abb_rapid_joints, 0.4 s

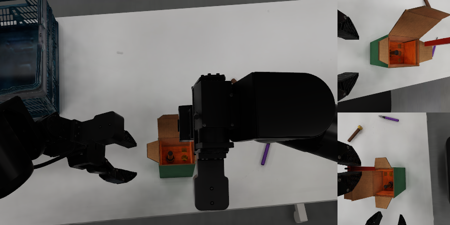R joints -50 -34 63 -117 44 -19 99, 388 -63 226, 26 -2 -96, 8 100 0, 9. L joints -52 52 -79 -104 22 27 -43, 383 80 98, -3 -57 -82, -100 7 -1, 60. Camera 146 19 905, 39 -4 -92, -11 -99 0
T_ROB_R: MoveAbsJ [-50.4,-34.4,63.0,-117.3,44.5,-18.7,99.2], vmax, fine, tool0;
T_ROB_R: g_MoveTo 9.2;
T_ROB_L: MoveAbsJ [-51.7,51.5,-78.9,-103.6,22.1,26.7,-43.3], vmax, fine, tool0;
T_ROB_L: g_MoveTo 59.8;

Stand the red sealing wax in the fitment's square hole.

T_ROB_R: MoveAbsJ [-50.5,-33.1,63.9,-116.2,45.6,-18.3,98.9], vmax, fine, tool0;
T_ROB_R: g_MoveTo 0.0;
T_ROB_L: g_MoveTo 59.9;
